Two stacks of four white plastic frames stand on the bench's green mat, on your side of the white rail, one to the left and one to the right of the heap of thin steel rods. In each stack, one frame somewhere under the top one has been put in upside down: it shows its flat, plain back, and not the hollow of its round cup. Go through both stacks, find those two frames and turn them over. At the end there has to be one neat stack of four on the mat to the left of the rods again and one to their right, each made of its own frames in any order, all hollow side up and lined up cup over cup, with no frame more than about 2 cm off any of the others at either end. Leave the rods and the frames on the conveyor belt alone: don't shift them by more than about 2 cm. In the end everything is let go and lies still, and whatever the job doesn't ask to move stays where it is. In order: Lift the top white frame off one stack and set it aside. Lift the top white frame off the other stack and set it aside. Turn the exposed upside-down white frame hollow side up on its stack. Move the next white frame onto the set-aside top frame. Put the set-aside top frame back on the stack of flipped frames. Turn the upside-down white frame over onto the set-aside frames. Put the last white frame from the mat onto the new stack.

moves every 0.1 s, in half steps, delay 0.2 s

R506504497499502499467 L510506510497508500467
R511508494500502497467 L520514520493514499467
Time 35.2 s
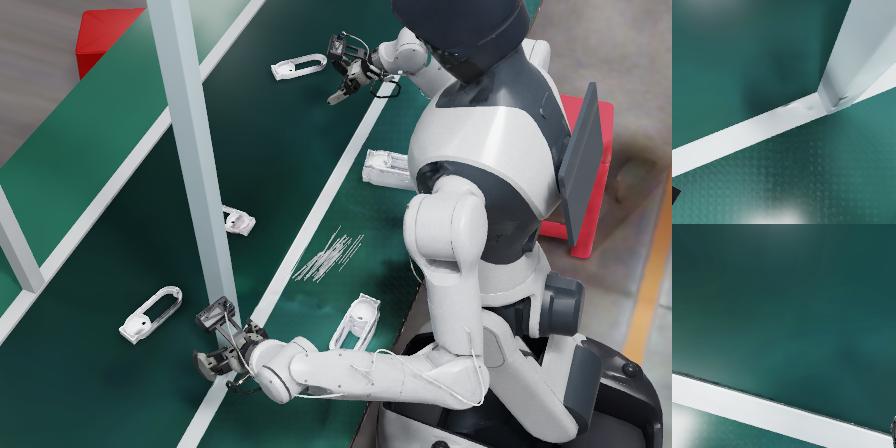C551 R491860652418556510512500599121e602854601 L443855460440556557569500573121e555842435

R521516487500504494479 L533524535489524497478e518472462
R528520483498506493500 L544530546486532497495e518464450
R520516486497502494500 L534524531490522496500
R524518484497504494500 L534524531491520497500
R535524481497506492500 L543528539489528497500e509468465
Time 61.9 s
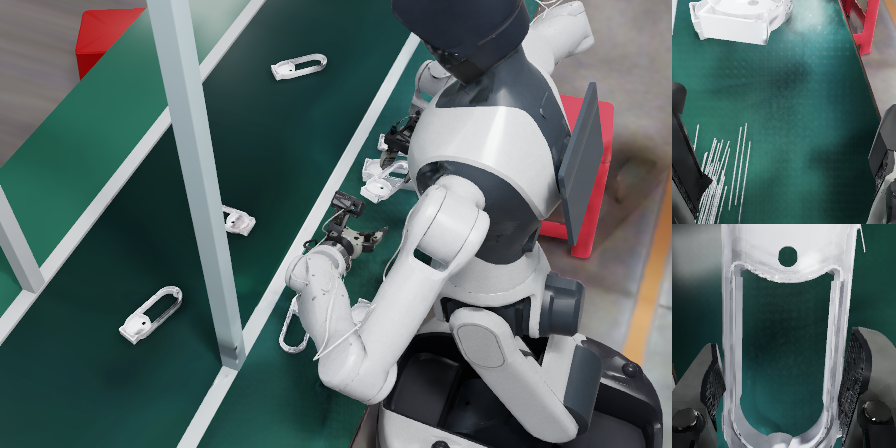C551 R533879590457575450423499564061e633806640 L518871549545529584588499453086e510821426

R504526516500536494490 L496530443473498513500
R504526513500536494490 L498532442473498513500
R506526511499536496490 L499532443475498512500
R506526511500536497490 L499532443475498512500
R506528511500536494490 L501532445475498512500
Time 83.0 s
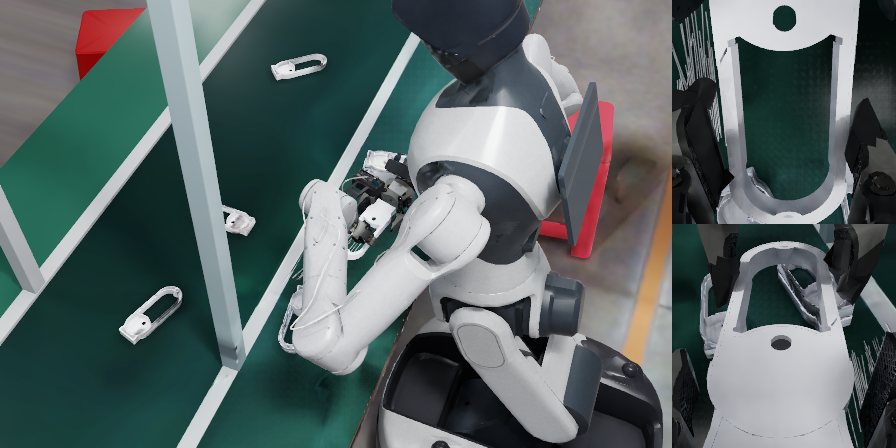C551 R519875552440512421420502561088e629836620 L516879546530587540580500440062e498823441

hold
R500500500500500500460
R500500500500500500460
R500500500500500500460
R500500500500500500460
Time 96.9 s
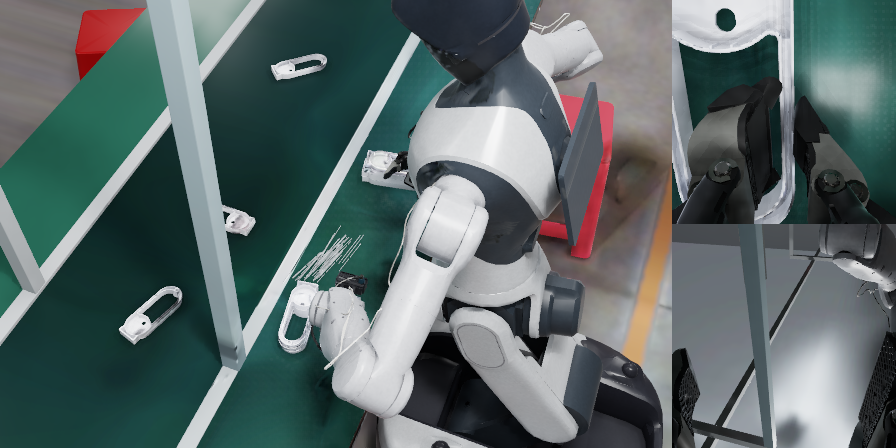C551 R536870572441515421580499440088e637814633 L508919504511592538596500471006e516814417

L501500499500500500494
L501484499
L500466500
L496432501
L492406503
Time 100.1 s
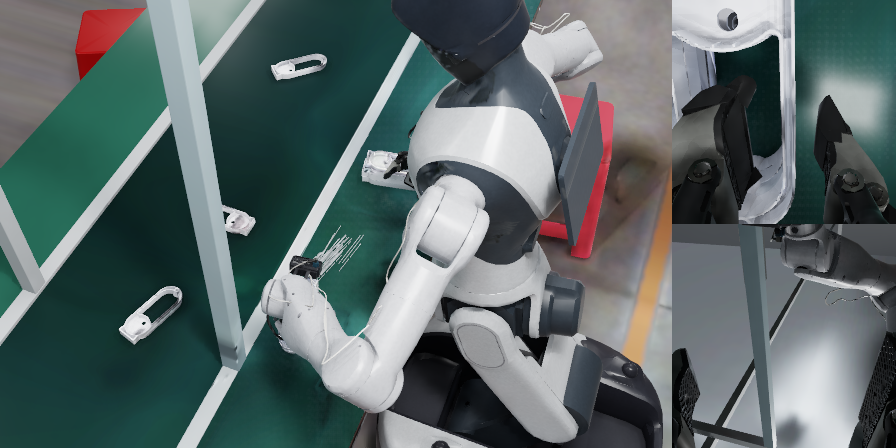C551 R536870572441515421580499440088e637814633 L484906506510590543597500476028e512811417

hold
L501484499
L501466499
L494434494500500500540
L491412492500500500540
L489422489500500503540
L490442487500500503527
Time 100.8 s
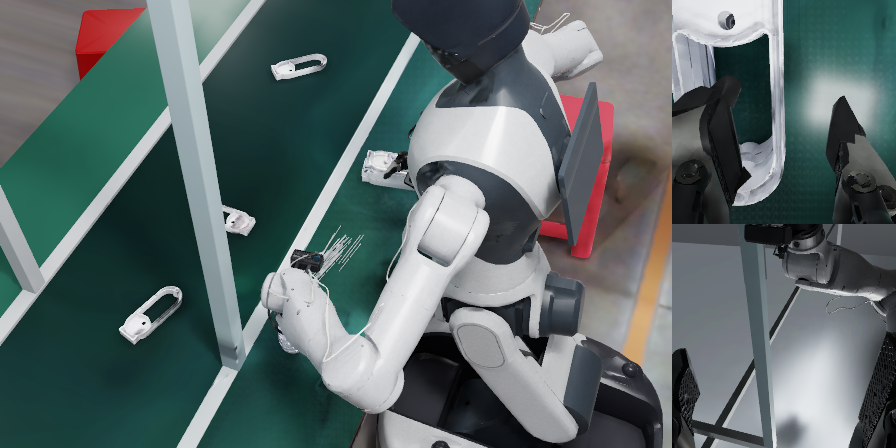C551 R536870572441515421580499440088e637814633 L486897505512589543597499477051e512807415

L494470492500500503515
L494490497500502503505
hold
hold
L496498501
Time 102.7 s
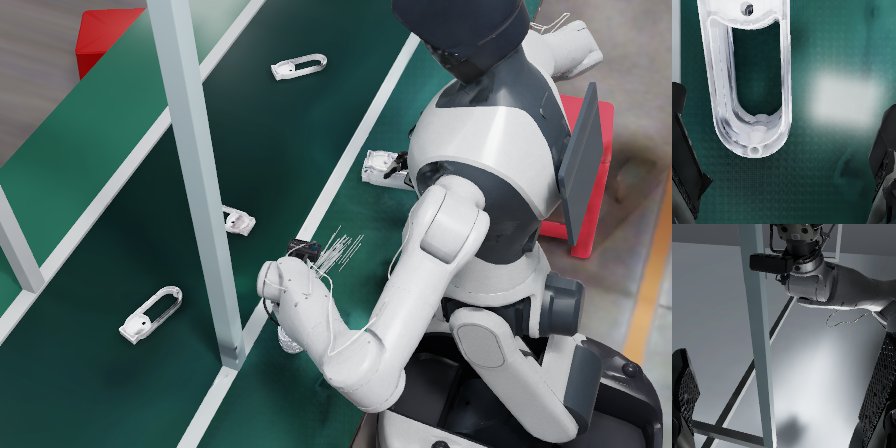C551 R536870572441515421580499440088e637814633 L484887504510590543597500476087e512799412

done
